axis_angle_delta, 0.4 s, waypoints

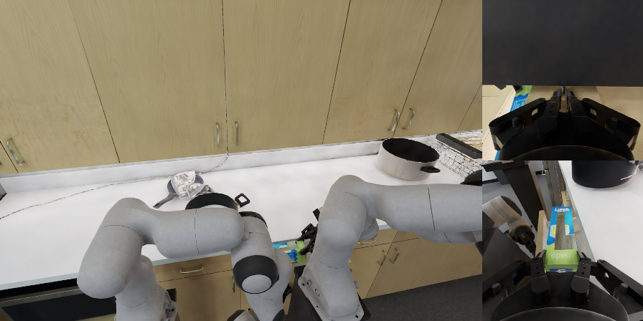R 183 -297 21, 1 76 -65, 99 -12 -11, 49. L 85 -214 -117, 50 -87 4, 2 -3 -100, 8. Camera -451 86 889, 83 -16 -53, -19 -98 0

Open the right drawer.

right position: -0.5 -1.5 -3.4; rotation: -0.18 -0.29 -0.94 5.0; gripper: 0.9
left position: -1.9 -0.4 0.2; rotation: 0.89 0.45 0.00 2.2; gripper: 0.0
